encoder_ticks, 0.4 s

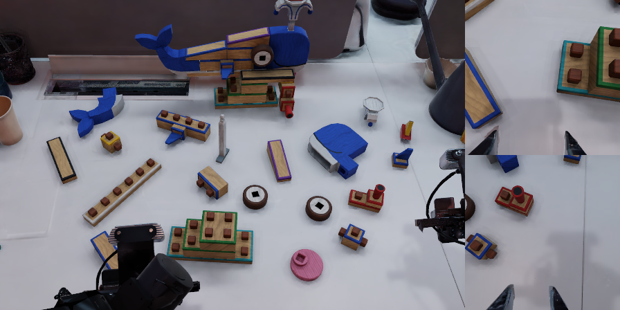R joints -11 74 59 -40 -9 -13, 342 -335 165, 57 6 -82, 10 -99 0, 24. L joints -48 82 39 -15 -37 -43, 283 137 68, 70 8 -71, 10 -100 -1, 46. Camera 6 2 707, 64 0 -77, 1 -100 1
1928,2887,2725,1591,1947,1900,24,1500,2985,2492,1881,1625,1561,46

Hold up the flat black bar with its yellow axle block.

1928,2887,2725,1591,1947,1900,24,1655,2937,2455,1935,1680,1665,45
